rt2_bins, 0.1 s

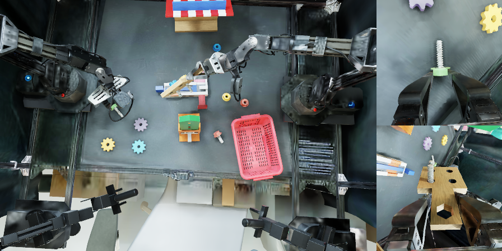R -3 -14 235, -31 78 -55, -48 37 79, 38. L -61 295 24, -37 0 -93, -73 61 30, 24. Camera -311 -21 1048, 18 1 -98, 6 -100 0

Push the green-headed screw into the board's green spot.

0 128 128 126 127 128 128 168 128 128 131 128 128 128 202
